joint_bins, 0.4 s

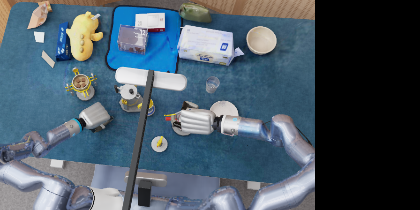R joints 34 -42 38 -107 23 -49 182, 318 -116 273, 36 7 -93, -21 98 0, 102, tips -21 69 139, -27 162 136, -27 82 75, -44 82 67, -61 88 57. L joints -20 -78 -20 -88 117 27 11, 318 213 7, -37 -40 -84, 74 -67 0, 12, tips 28 97 107, 58 116 132, 54 83 87, 90 89 99, 80 91 59. Camera -82 -48 1505, 32 3 -95, 11 -99 0

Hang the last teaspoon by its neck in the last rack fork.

128 128 128 128 128 128 128 251 128 128 128 128 128 128 128 128 128 128 128 128 128 128 128 134 140 121 110 124 124 135 0 128 128 128 128 128 128 128 128 128 128 128 128 128 128 128
